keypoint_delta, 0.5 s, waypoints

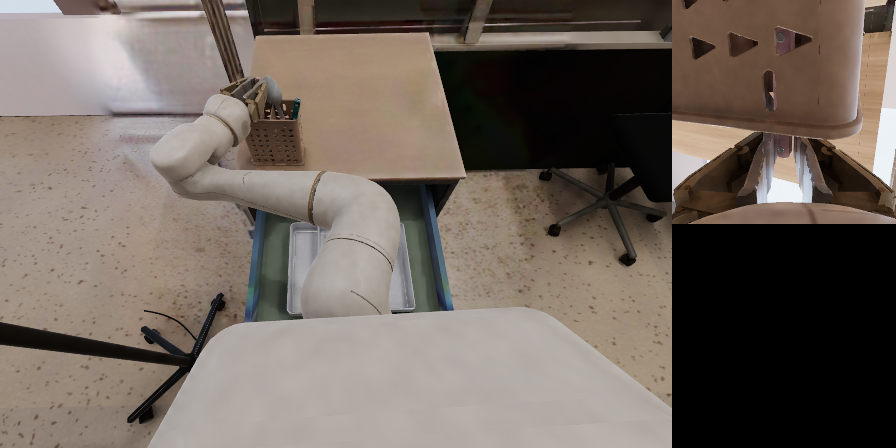R -175 482 597, 38 6 92, -92 -4 38, 13. Camera 1454, 0 89 46, 100 0 0

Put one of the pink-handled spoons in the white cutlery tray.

R511451493469495515491496502
